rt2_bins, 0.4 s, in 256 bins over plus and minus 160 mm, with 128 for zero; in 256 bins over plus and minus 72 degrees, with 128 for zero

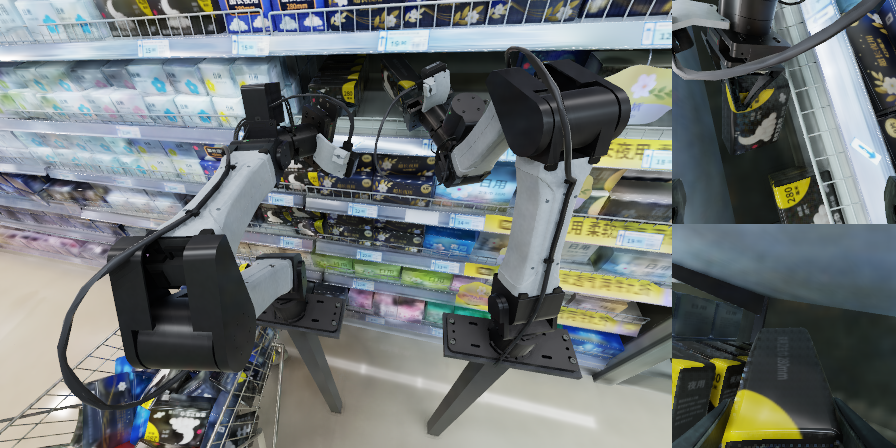R 452 1 110, 78 53 34, 48 -85 23, 47. L 280 122 96, 77 -59 -25, -11 26 -96, 97. Camera -244 2 404, 65 21 -73, 20 -97 -10

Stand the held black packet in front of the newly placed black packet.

0 128 127 128 128 128 127 255 128 128 128 128 128 128 0
